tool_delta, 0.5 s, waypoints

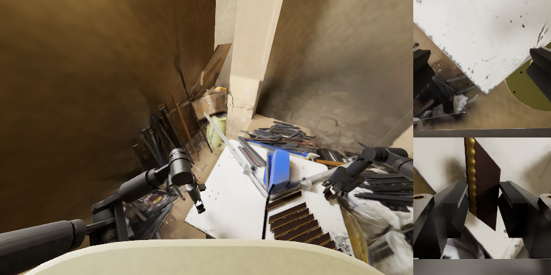R 704 710 421, 11 99 7, -56 0 83, 27. L -35 646 337, 16 98 7, 40 0 -92, 78. Base. Camera 840, 0 60 80, 100 -1 0

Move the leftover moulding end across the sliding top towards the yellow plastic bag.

R501500510500500500490 L500500500 B500500500
